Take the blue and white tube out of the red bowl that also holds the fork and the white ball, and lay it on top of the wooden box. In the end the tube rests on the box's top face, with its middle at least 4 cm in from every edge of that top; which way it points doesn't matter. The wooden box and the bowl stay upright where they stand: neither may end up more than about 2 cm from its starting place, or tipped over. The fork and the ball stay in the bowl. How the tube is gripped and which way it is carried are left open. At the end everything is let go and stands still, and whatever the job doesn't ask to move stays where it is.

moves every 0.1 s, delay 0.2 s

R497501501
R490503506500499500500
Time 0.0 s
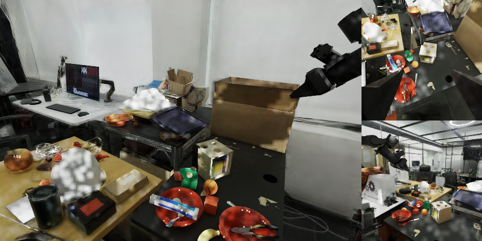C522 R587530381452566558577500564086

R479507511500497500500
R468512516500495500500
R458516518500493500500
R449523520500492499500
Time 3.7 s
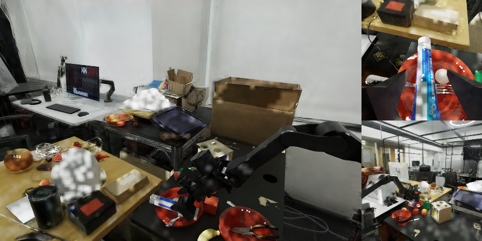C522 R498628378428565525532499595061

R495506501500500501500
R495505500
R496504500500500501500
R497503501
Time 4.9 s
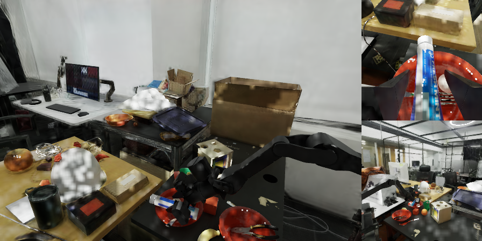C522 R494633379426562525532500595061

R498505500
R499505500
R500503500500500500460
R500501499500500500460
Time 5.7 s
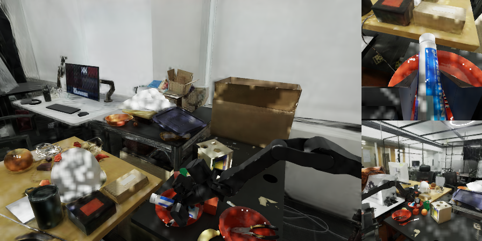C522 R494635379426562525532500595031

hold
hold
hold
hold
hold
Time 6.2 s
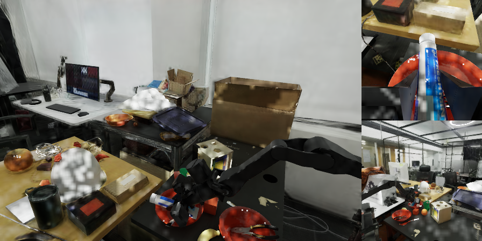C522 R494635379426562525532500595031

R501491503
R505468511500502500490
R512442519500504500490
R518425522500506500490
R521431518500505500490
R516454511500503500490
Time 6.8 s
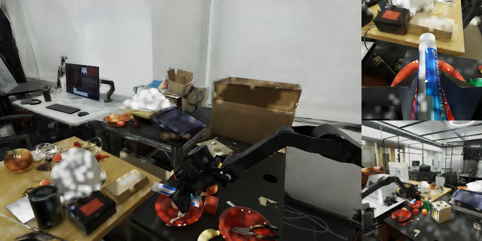C522 R497616385427562528536500593031

R508481504
R502496500
hold
hold
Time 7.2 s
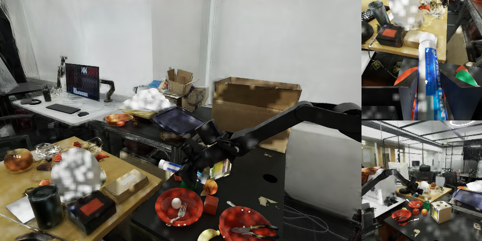C522 R501604388428563530539500592031

hold
R505500516500504500490
R521501557500513499490
R546501604500523498490
R573501633500530498490
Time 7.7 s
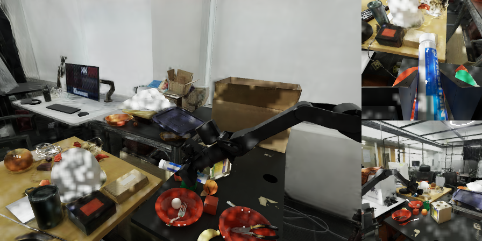C522 R503605395430563534544500590031

R591501632499532498490
R588502606499527498490
R562501565500518499490
R525500526500507500490
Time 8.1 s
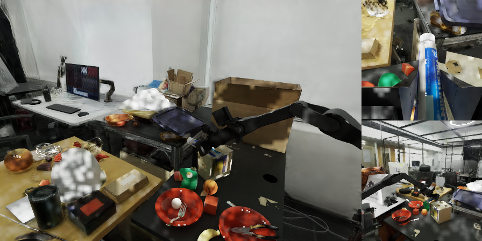C522 R536606446453566559577499564031

R502500503
R497499498
hold
hold
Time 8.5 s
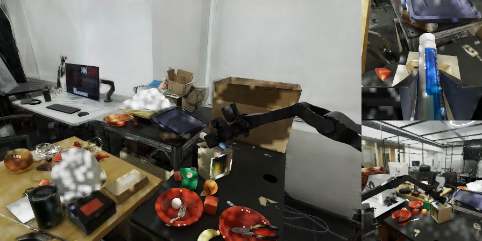C522 R542607452456566561580499560031

R500498501
R499498500
hold
hold
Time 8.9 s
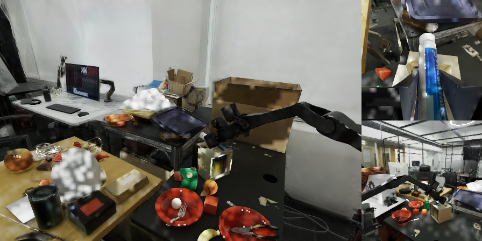C522 R542606452456566561580499559031

hold
R500503500
R500504502
R499503502
R500503501
R500503501
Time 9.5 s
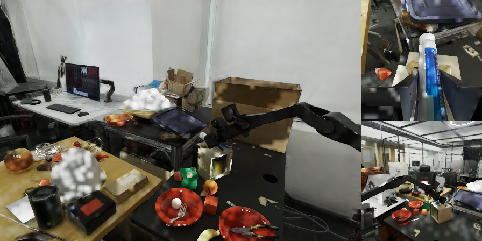C522 R542607452456566561581499559031

R500506500
R500505501500501499490
R500506501
R499505501
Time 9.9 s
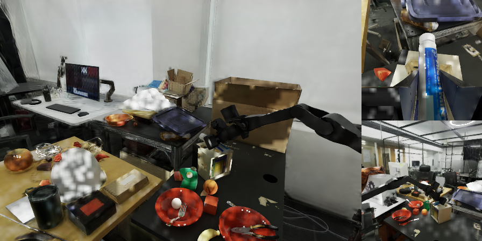C522 R542609453456566561581499559031

R499505500
R500504501
R500505501
R500505501
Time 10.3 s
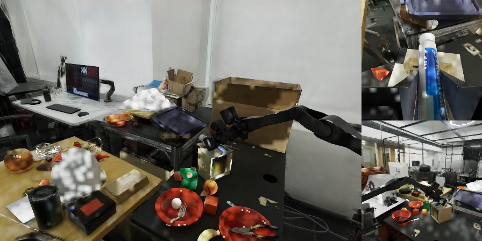C522 R542611453457566561581498559031

R499502501
hold
R500501500500500500532
R500501500500500500531
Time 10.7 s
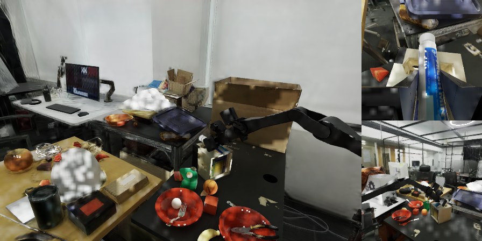C522 R541611453457566561581498559031

R501503499500500500530
R500501500500500500509
hold
hold
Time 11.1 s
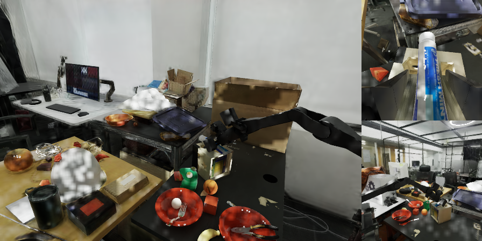C522 R541612453457566562581498559063

hold
hold
R502493498
R506477492499500499500
R512460484497500498500
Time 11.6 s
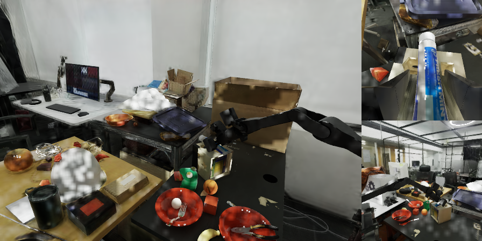C522 R542612453457567561581498559060

R515450478496500497500
R516454477496500498500
R512470482497499498500
R506488491
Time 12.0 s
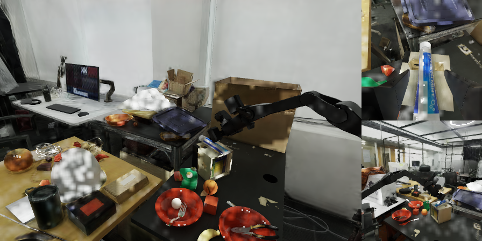C522 R547593446459570558581498559060

R502498498
hold
hold
hold
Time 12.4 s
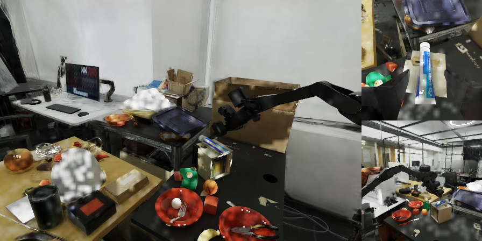C522 R548590444460571557581498559060

hold
hold
hold
hold
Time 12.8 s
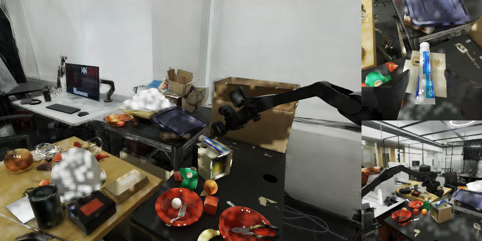C522 R548590444460571557581498559060

hold
hold
hold
hold
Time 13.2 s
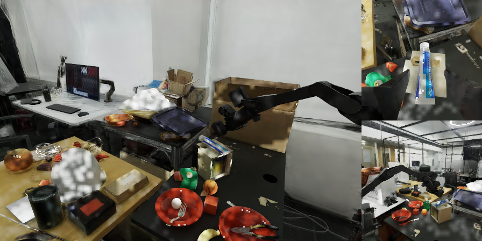C522 R548590444460571557581498559060

hold
hold
hold
hold
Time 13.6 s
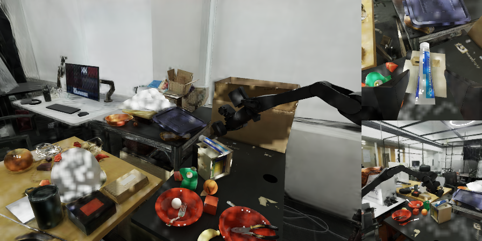C522 R548590444460571557581498559060

done
